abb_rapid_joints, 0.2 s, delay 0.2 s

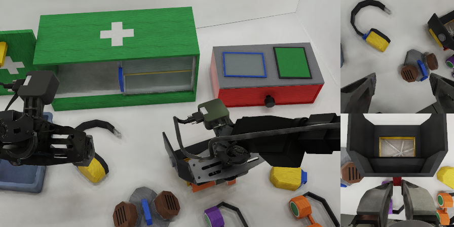R joints 52 1 43 -11 40 45, 204 -71 123, 16 3 -99, 28 -96 2, 14. L joints -9 -42 55 -16 54 8, 208 211 248, 33 -28 -90, -24 -95 20, 70. Camera -104 59 826, 55 -4 -83, -7 -100 0
T_ROB_R: MoveAbsJ [52.3,1.1,43.1,-11.3,40.4,45.1], vmax, fine, tool0;
T_ROB_R: g_MoveTo 13.7;
T_ROB_L: MoveAbsJ [-8.8,-41.5,54.9,-15.8,53.7,7.6], vmax, fine, tool0;
T_ROB_L: g_MoveTo 69.6;

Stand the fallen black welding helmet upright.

T_ROB_R: MoveAbsJ [52.5,-0.1,41.8,-11.2,40.3,44.3], vmax, fine, tool0;
T_ROB_R: g_MoveTo 0.0;
